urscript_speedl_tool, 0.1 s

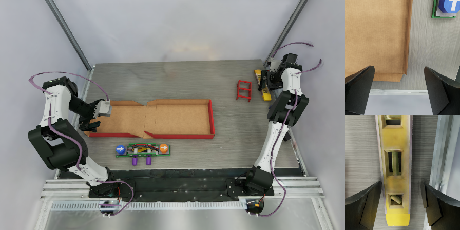R 542 835 664, -1 88 48, 100 0 2, 61. L -357 718 379, 41 91 0, 2 -1 -100, 80. Camera 853, -1 87 50, 100 2 0

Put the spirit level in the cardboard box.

speedl(in_tool([0.000, -0.002, -0.003, -0.01, -0.03, -0.01]), a=5) # right
rq_move(207) # right
speedl(in_tool([0.000, 0.000, 0.000, 0.00, 0.00, 0.00]), a=5) # left
rq_move(35) # left
